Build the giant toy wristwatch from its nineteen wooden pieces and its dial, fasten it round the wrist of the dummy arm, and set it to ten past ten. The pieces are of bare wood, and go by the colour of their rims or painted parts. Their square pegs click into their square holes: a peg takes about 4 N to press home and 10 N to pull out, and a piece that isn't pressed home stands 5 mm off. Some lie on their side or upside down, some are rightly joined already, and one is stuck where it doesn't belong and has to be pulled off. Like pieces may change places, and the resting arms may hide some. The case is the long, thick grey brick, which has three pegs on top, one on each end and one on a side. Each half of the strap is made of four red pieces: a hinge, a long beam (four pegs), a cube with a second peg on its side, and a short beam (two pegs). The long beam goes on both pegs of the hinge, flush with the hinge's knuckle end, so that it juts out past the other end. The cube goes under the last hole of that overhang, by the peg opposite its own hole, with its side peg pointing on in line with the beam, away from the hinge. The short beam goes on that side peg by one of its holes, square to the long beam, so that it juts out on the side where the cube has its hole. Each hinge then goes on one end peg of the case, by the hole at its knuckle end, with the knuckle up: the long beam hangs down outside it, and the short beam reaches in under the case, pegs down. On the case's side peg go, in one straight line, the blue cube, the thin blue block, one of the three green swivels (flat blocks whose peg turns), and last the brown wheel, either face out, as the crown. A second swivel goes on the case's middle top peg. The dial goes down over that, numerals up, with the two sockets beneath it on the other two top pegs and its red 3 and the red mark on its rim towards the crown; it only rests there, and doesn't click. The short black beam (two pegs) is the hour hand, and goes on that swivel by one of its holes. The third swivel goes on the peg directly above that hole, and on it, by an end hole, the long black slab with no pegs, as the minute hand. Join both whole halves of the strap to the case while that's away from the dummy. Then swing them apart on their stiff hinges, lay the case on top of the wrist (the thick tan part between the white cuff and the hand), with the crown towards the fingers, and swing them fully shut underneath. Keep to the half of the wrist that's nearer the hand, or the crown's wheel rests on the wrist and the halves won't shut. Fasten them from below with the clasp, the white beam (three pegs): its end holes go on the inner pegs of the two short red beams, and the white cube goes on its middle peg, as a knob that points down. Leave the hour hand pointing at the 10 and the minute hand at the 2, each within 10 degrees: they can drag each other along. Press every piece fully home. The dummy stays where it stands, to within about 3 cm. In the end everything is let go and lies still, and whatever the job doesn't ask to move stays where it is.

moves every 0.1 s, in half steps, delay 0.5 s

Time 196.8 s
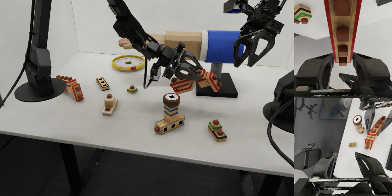C531 R569562397458581459492542591065 L548581420586548482469521407031

L527532505
L519504502
L514490499
L514486499
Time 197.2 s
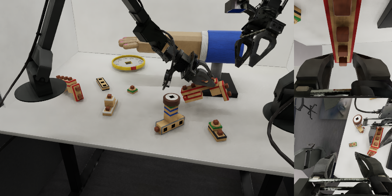C531 R569562397458581459492542591065 L560592424580558483478502403031

L514486499
L514486499
L508490500
L508490498
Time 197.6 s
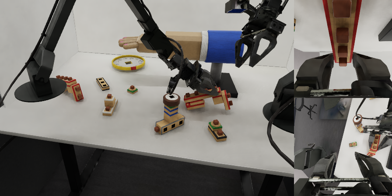C531 R569562397458581459493542591065 L562598424578560483479500402031

L504494497
L502492502
L502496500
L500494502
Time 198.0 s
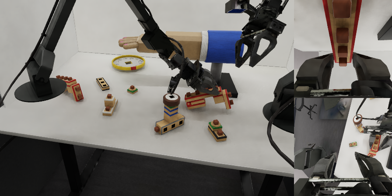C531 R569562397458581459493542590065 L563597425579560484479501402031

L500496502
L500496502
L500496500
hold
L502494500
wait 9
L502504502501500504490
L502510502500500508490
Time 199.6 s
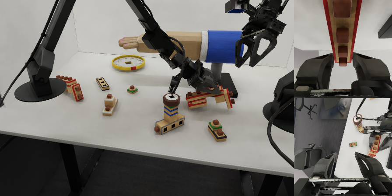C531 R569562397458581459493542590065 L563597424579559484479501402031

L504514499502500510490
L506518499502500512490
L504518497502502510490
L504520499502502512490
L502524500503502514490
L502524500501500514490
L498526500500500510490
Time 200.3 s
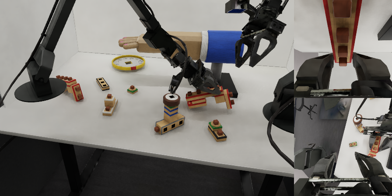C531 R569562397458581459493542590065 L564598425576563484479500402031

L498526498
L496526499
L496524499
L495522497
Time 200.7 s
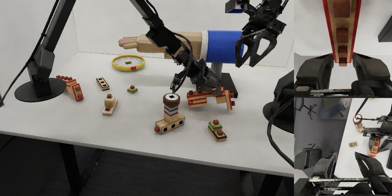C531 R569562397458581459493542590065 L565598425572567485479500402031

L496522499
L495522497
L498514500
L500510498
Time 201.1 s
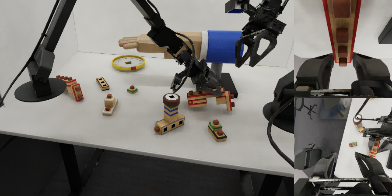C531 R569562397458581459493542590065 L565599424571568485479500402031

L500506500
hold
hold
L498502500502502500522
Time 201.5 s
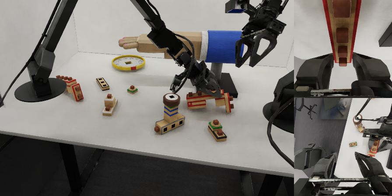C531 R569562397458581459493542590065 L565601424570569484479499402031

L498500500500502500522
L500500500500500500519
hold
hold
hold
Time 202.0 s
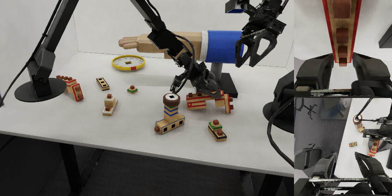C531 R569562397458581459493542590065 L565601424570569484479500402032

hold
R491508508503500493491 L478482504
R485516517506502489491 L459462508
R475528526509500484494 L426442519504502499500
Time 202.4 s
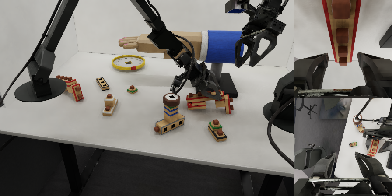C531 R569562397458581459493542590065 L565601424570569484478500402051

R466536532510498480500 L403428532505504497500
R463542536514500477500 L381440539509510496505
R459542541515500474500 L371454539514514497505
R458544543515500474500 L364466536514516499500
R458544545515500472500 L366468532512518500500
R457540550517500474500 L364472532513518501500
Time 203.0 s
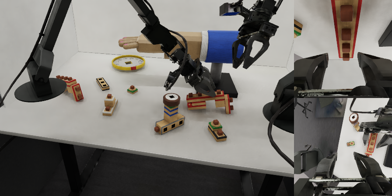C531 R566566401465586464499538592056 L555595425570570483476500403051

R458540552517500474500 L365476530511518504500
R455540550517500474500 L363482528511516504500
R455540550519500474500 L363488528509516504500
R455538550519498474500 L363494528507516505500
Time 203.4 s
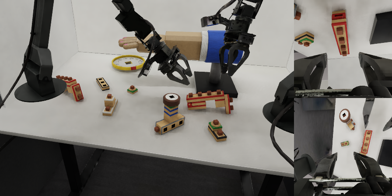C531 R559574407479593471507531595056 L533588432569570482467508406056

R456538552519498474500 L362498526506516507500
R453538550519498474500 L362500526504516507500
R454538552519498474500 L362502524502516508500
R456542552519498476500 L363498530501516506500
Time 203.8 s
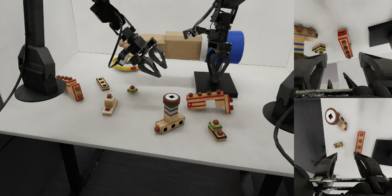C531 R553581414494598479514522597056 L510584438566572480457514411056

R455546550518498476500 L364498532500516508500
R465546538515498483500 L363504530495514507500
R475544530512496487500 L365508530495512507500
R484528520509496494500 L363514530493512506500
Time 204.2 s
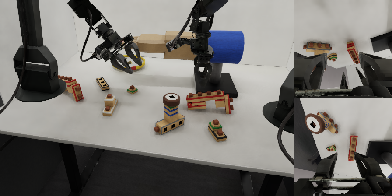C531 R546589421510599487518511598056 L487584443561575476448515416056

R489512515506498499500 L363520530491512506500
R488500513 L365522530489510504500
R488496511 L365524530489508504500
R490496510 L365524530487508505500
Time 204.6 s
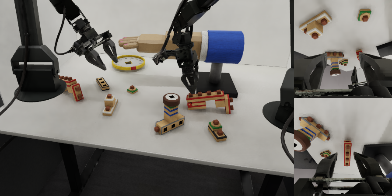C531 R541599427523597494519502598056 L461584449555578470440512421056

R490496510 L367526527486506503500
R490494510506498501500 L399540517488506500500
R493494506 L431552504490504500500
R495496503 L465538499
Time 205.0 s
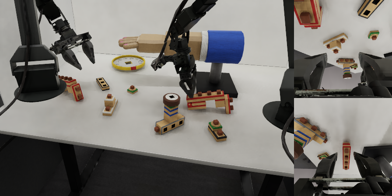C531 R541600427524597494519501598056 L441587454552577463436507424056

R495496503 L484516499
R498496502 L492504500
L494500499
L494502499
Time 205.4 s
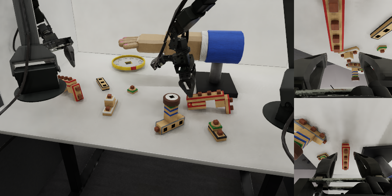C531 R540600428524597496519500598056 L423593458550575456433501426056

L493502497
L494500499
hold
hold
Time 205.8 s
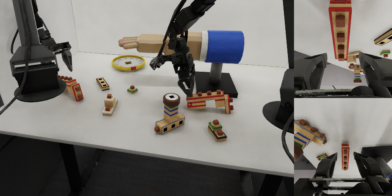C531 R540600429524597496519499598056 L422596458549575455433500426056

hold
hold
hold
hold
hold
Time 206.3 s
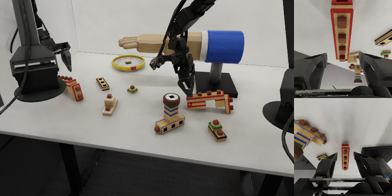C531 R540600429523597497519499598056 L421596458549575455433500426056

R506520499 L509514492
R510534500498502500500 L517526484
R516544497 L520534478
R518540490496502499500 L519524482
R520540490495504497500 L519520484
R520538490495504497500 L521518485
R520538490493502497500 L521518485
R520534490493502497500 L518516486
R520532488493502497500 L518516486
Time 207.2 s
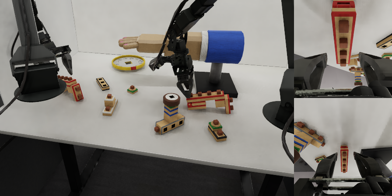C531 R539603430521598499518497598056 L422600456549575456433500426056

R520528488495502497500 L516512489
R520530488495502497500 L516514489
R520530488495502497500 L516512487
R518528490493502497500 L514510489
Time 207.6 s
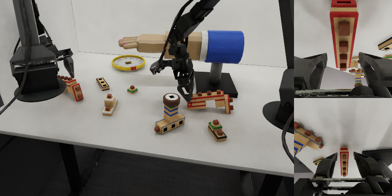C531 R540606430521598499519497598056 L424602455549575456433500426056

R518522488493502495500 L512508489
R518518488493502495500 L511504492
R516516489495502497500 L511504492
R514516489 L511504492
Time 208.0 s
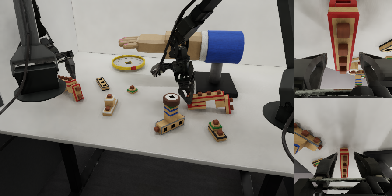C531 R540609430521598499518497598056 L425604454549575456433500426056

R514516491495502497500 L511504492
R513512493 L507502494
R509508494498502498460 L505502497498500500460
R503504495498500500460 L502502500500500500460
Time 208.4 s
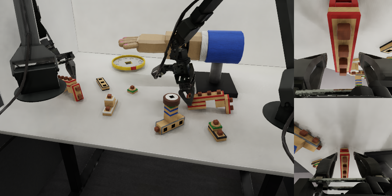C531 R541610429522598498519498598056 L426604453549575456433500426056

R501502496498500500460 L500500498500498500460
R500500500500500500469 L500500500500500500470
R500502500500500500469 L500500500500498500470
R500500498500500500469 L500500500500498500470
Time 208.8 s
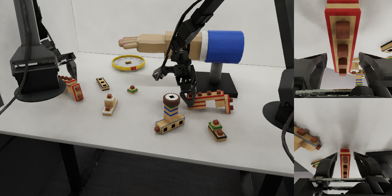C531 R542611429523597496519499598043 L427605453549575455433500426043

hold
hold
hold
hold
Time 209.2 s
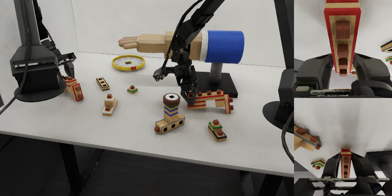C531 R543611429523597496519499598031 L427605452549575456433500426031

R500484502 L504474499
R502470500 L510448498
R514454491 L545428491500496500490
R526440488502504502490 L577420486502492502490
R547444480505508503490 L607426482502490502490
R563454471505510503490 L619434482504490501490
R571464467505510503490 L620442479502488500490
R572468465505510503490 L618444478502488500490
R573470467505510503490 L620450477502488500490
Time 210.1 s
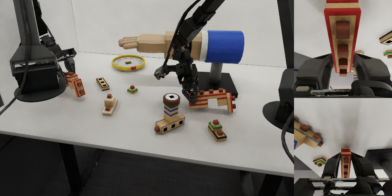C531 R545607426523597495520500598031 L433596450551574457436499423031

R572472465505510503490 L621456475504488499490
R574474464503510504490 L626468476504486499490
R574474464503510504490 L627478474502486500490
R574474462504510501490 L630486475502486498490
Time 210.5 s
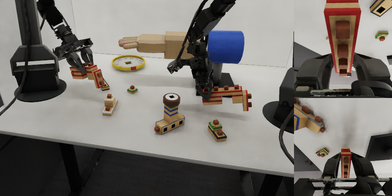C531 R557601420521598494528500596031 L454586447554574460442499419031

R574474462504510501490 L628492476502486498490
R574476462502510502490 L630494475502486498490
R576478462502510502490 L630492475502486498490
R572478463502510502490 L630494475502486498490
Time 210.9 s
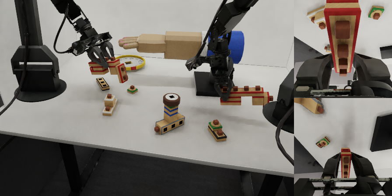C531 R570597413519598494534499594031 L476581442557575466449499414031

R568480462502510502490 L629496473502486500490
R557482470502508502490 L630504477502486500490
R548486474500506502490 L632514479502486498490
R529492484 L631528481502486498490
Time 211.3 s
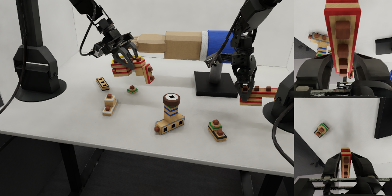C531 R583593406517598495540498591031 L498581438560575471457499410031

R515496493 L629536482502488498490
R504498497 L627540484502486498490
L627542482502486498490
L625546480502486498490
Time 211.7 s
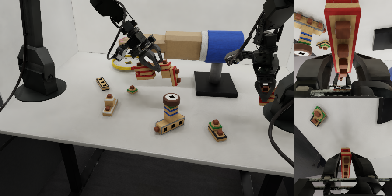C531 R594590401516599496545496589031 L520582432562575477465499406031

L623548481502488498490
L591552487500492498490
L564556493502494498490
L534534505
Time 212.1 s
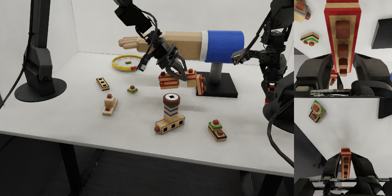C531 R595589400516599496546497589031 L541590429564575482474500404031

L520510506
L513494505
L511492504
L511492502
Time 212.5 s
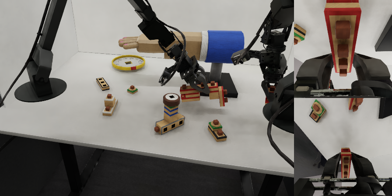C531 R595589399516599495546497589031 L556601425564575486480499402031

L511492504
L509492502
L506496499
hold
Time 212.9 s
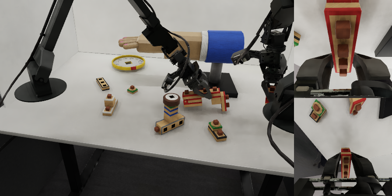C531 R595589399516599495545497589031 L557603426564575487481499402031

hold
hold
hold
hold
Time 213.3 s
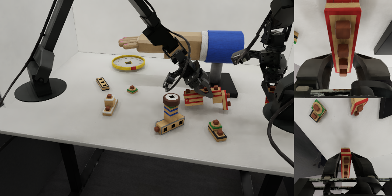C531 R595589399516599495545497589031 L558602426565575487481500402031

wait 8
L498506500
L500508500
L500514500
L500510500
L500510500
L500508502
L500508502
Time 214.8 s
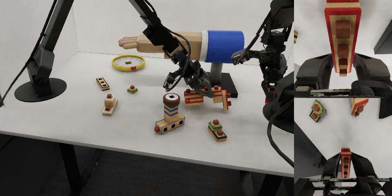C531 R595589399516599495545497589031 L559602426565575487480500402031

L502506500
L500504502
hold
hold
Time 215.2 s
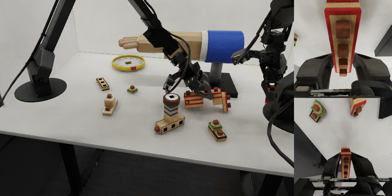C531 R595589399516599495545497589031 L558604426565575487480500402031

hold
hold
hold
L500500500500500500522
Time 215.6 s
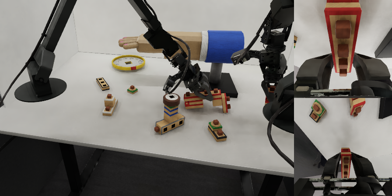C531 R595589399516599495545497589031 L558605426565575487480500402031

L500500500500500500522
L500500498500500500519
hold
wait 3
L482482504
